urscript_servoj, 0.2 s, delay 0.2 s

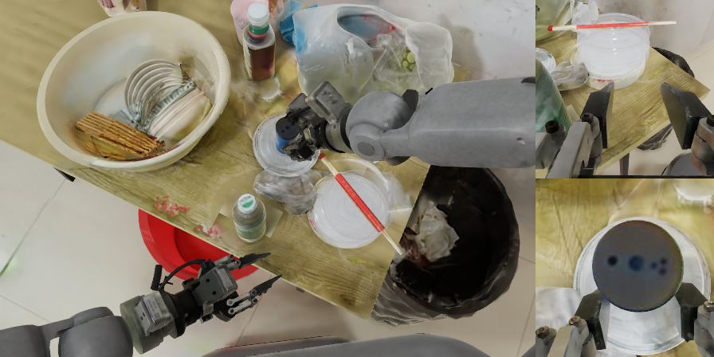R joints 42 51 -106 104 105 -19 13, 507 -65 54, 34 37 -86, 73 -68 0, 45. L joints -6 -15 95 -136 -40 -8 -9, 246 4 138, 35 -84 -41, -92 -39 0, 39. Camera 108 23 962, 34 -4 -94, -11 -99 0
servoj([0.7323, 0.8935, -1.8428, 1.8094, 1.8270, -0.3300, 0.2223]) # right
rq_move(126) # right
servoj([-0.1120, -0.2576, 1.6550, -2.3768, -0.7022, -0.1418, -0.1582]) # left
rq_move(141) # left

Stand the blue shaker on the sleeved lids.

servoj([0.7264, 0.8989, -1.8451, 1.8020, 1.8251, -0.3253, 0.2219]) # right
rq_move(241) # right
rq_move(139) # left
